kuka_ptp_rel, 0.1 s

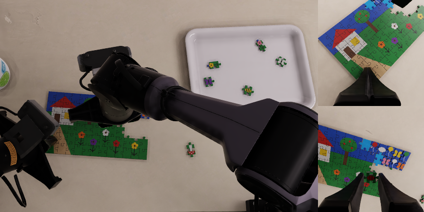R joints 59 118 -74 3 53 41, 198 12 50, 1 0 -100, 24 -97 1, 23. L joints -50 84 -8 0 -14 0, 150 136 15, 34 -41 -85, -74 -67 3, 0. Camera -6 4 836, 28 -9 -96, 2 -100 9

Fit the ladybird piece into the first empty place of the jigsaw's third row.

R: PTP_REL {A1 0.06, A2 0.43, A3 0.41, A4 -0.05, A5 -0.78, A6 1.95}
R: GRIP(16.5)
